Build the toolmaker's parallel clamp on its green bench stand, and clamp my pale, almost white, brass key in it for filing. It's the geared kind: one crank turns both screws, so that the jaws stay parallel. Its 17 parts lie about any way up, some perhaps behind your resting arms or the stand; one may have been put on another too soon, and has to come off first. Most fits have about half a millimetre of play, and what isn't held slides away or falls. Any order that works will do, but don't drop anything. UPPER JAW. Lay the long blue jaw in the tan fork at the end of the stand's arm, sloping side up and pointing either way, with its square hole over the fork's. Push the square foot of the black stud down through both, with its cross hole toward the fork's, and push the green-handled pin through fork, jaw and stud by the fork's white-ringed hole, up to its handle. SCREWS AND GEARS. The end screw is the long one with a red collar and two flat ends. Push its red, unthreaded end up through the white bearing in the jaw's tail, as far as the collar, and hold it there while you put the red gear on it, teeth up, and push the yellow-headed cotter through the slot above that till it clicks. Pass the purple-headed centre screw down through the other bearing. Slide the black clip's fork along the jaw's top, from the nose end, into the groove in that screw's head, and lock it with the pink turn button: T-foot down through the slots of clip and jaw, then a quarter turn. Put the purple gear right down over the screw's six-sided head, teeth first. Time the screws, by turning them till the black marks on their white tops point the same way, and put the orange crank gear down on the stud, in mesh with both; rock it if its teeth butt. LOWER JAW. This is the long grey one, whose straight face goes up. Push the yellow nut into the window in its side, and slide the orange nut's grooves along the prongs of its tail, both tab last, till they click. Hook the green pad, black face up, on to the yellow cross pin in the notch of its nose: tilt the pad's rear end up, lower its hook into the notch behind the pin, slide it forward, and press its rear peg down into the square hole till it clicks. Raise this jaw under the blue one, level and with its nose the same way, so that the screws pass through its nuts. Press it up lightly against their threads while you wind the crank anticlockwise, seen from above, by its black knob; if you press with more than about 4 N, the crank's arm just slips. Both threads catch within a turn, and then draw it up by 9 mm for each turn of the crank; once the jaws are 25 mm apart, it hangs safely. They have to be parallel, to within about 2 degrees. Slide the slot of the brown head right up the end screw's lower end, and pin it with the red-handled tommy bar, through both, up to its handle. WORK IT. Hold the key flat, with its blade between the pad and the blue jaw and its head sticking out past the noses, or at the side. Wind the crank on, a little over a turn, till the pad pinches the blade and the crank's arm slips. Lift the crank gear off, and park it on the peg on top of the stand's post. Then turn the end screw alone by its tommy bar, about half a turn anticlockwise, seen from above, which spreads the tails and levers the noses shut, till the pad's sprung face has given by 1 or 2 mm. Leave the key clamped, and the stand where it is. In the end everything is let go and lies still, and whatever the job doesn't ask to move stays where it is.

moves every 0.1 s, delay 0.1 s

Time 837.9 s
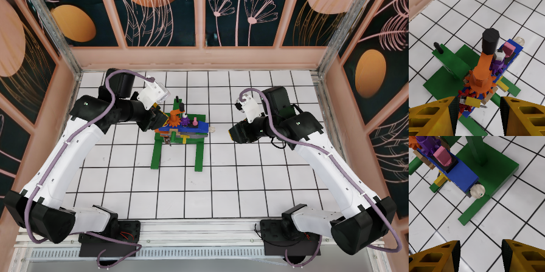C560 R527677357441571539572524565036 L474670367555571544563500422035

R504487506507510506500
R501488506507506505500
R499490506508504504500
R499490505508502503500
R499490505508501503500
